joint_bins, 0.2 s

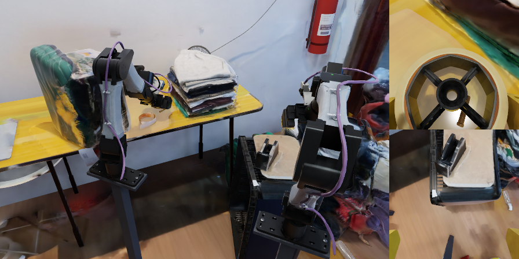R joints 1 60 63 -62 -13 -18, 251 -271 219, 51 23 -83, 38 -92 -3, 93. L joints 11 106 49 18 6 5, 457 387 47, 78 6 -63, 7 -100 0, 89. Camera -568 -247 721, 75 33 -57, 40 -92 0

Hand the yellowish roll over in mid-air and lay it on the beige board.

141 120 104 151 118 124 255 127 113 112 126 144 140 133
